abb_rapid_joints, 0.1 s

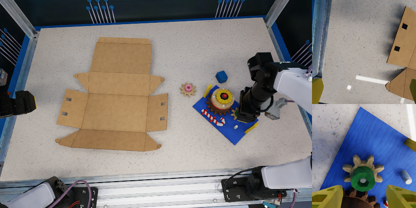R joints -4 90 56 -56 0 108, 256 -315 48, 0 0 -100, -94 35 0, 46. L joints 31 73 71 -69 6 16, 246 416 191, 34 7 -94, 18 -98 -1, 93. Camera -1 6 696, 42 -1 -91, -5 -100 -1
T_ROB_R: MoveAbsJ [-4.4,89.8,55.6,-55.6,-0.3,108.1], vmax, fine, tool0;
T_ROB_R: g_MoveTo 46.2;
T_ROB_L: MoveAbsJ [31.1,73.3,71.1,-68.6,5.5,16.3], vmax, fine, tool0;
T_ROB_L: g_MoveTo 92.8;

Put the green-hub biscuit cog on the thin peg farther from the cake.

T_ROB_R: MoveAbsJ [-4.5,90.8,55.0,-54.2,-0.3,107.6], vmax, fine, tool0;
T_ROB_R: g_MoveTo 47.4;
T_ROB_L: g_MoveTo 93.0;
